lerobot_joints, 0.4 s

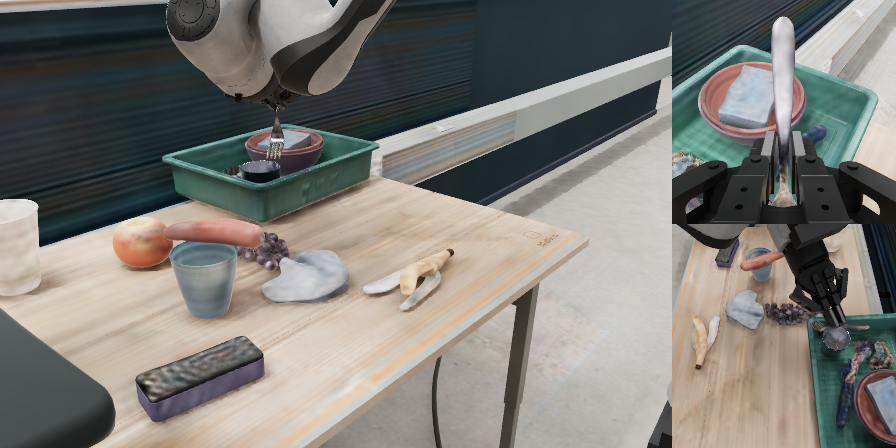R joints -16 33 21 -103 -91 118 78, 716 -124 198, 38 -78 -49, -88 -47 5, 8. Camera 23 597 409, 57 -72 -40, -79 -62 0
{"j1.pos": -15.6, "j2.pos": 33.3, "j3.pos": 21.3, "j4.pos": -103.2, "j5.pos": -91.3, "j6.pos": 118.2, "j7.pos": 78.0, "grip.pos": 10}

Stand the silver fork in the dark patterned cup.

{"j1.pos": -12.2, "j2.pos": 45.2, "j3.pos": 17.8, "j4.pos": -91.3, "j5.pos": -97.8, "j6.pos": 115.9, "j7.pos": 84.6, "grip.pos": 1}
